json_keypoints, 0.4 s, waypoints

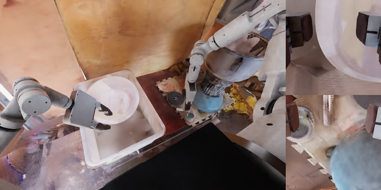R 422 -620 123, 6 -23 -97, 79 -58 19, 101. L 501 -31 217, 5 -42 -90, 81 -51 28, 73. Base. Head -29 48. Camera 54 -29 896, 58 -32 -75, -48 -88 0
{"right": {"points": [414.4, -592.5, 239.8, 374.3, -585.2, 111.9, 469.8, -655.1, 134.7]}, "left": {"points": [495.7, 19.4, 325.4, 539.0, -55.0, 229.8, 463.4, -7.8, 203.8]}, "base": [0.0, 0.0, 0.000], "head": [-0.505, 0.838]}

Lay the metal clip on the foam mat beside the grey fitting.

{"right": {"points": [414.2, -592.6, 239.7, 373.8, -585.3, 111.8, 469.8, -655.3, 134.7]}, "left": {"points": [493.9, 18.8, 322.2, 519.8, -44.4, 220.3, 478.6, -18.4, 206.3]}, "head": [-0.503, 0.840]}
